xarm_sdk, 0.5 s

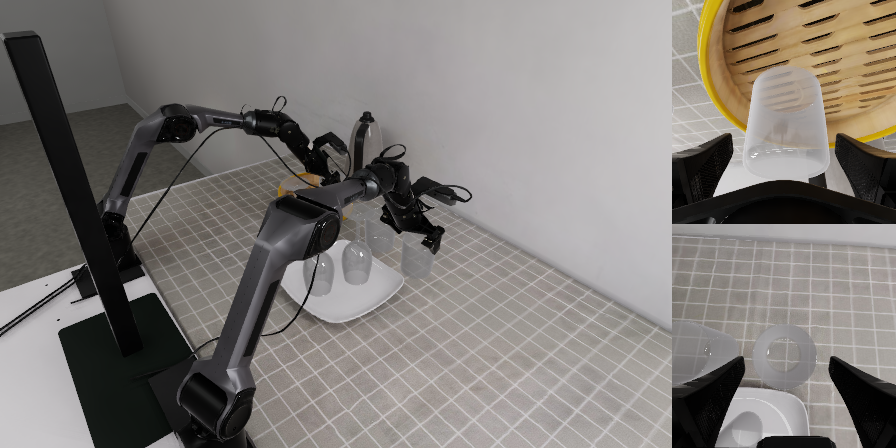R 548 -163 110, 49 3 -87, 6 -100 1, 98. L 560 183 104, 56 -12 -82, 21 98 0, 99. Camera -98 -715 684, 50 67 -54, 80 -60 1
right.set_servo_cartesian([548.1, -162.5, 110.0, 179.6, -29.5, 3.8])
right.set_gripper_position(838)
left.set_servo_cartesian([560.1, 182.5, 103.8, -180.0, 35.2, 168.1])
left.set_gripper_position(839)

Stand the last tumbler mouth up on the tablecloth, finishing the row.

right.set_servo_cartesian([544.4, -161.2, 131.6, 179.8, -30.2, 4.3])
right.set_gripper_position(843)
left.set_servo_cartesian([560.3, 182.5, 103.4, -180.0, 35.2, 168.1])
left.set_gripper_position(792)
